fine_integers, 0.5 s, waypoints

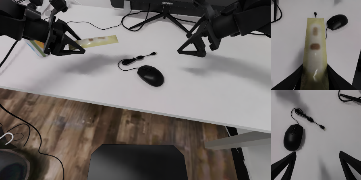R 548 -139 127, 33 56 -76, 87 -49 1, 84. L 535 203 117, 23 -69 -68, -94 -33 2, 40. Base. Camera 219 25 388, 50 -1 -87, 1 -100 1
54843,-13892,12738,-23006,-13471,-8535,8410,53498,20327,11699,20588,-14477,8756,3956,0,0,0

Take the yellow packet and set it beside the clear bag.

53330,-12209,11922,-23434,-12913,-8716,8922,51040,25479,11422,21645,-13592,9094,2893,2,0,9
